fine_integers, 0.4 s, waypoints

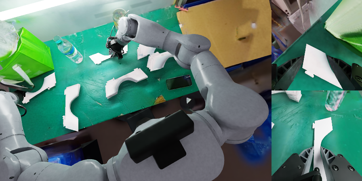R 499 -7 14, 6 57 -82, 100 -10 0, 17. L 508 552 14, 36 22 -91, 53 -85 1, 66. Camera 113 19 796, 15 -8 -98, -46 -89 0
49869,-697,1436,-19728,-17899,-6248,1748,50762,55158,1352,-28482,-8129,-6344,6568

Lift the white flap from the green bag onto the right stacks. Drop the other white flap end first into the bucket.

49749,-818,2163,-19696,-17914,-6270,0,50395,55620,1594,-28497,-8152,-6246,2458
